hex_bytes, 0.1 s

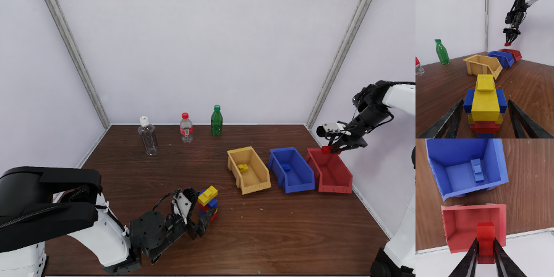R 469 442 480, -25 96 12, 9 -10 99, 25. L -8 486 286, 72 7 69, 69 0 -72, 71. Camera 575, 0 63 77, 100 0 0

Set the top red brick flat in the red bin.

8028028067FC7FA7FDFFF8008008008008008003B2
